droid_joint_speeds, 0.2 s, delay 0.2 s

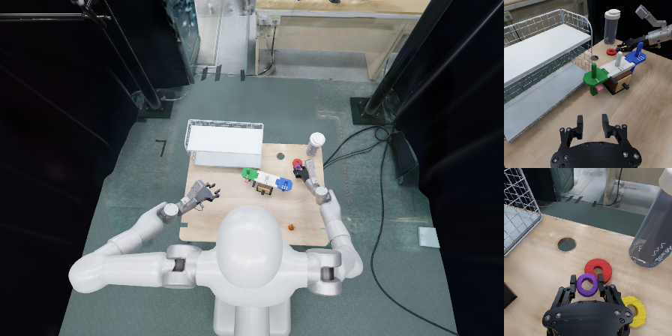R joints 13 31 -30 -63 32 3 13, 551 -246 56, 80 34 -49, 38 -92 -1, 35. L joints 8 81 37 -116 -54 -7 -7, 364 195 216, 62 -63 -47, -71 -70 0, 31. Camera -17 -4 1415, 38 2 -92, 3 -100 -1

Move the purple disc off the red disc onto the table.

[-0.03, -0.11, 0.16, 0.19, -0.22, -0.11, 0.24, 1.00, 0.00, 0.00, 0.00, 0.00, 0.00, 0.00, 0.00, 0.55]
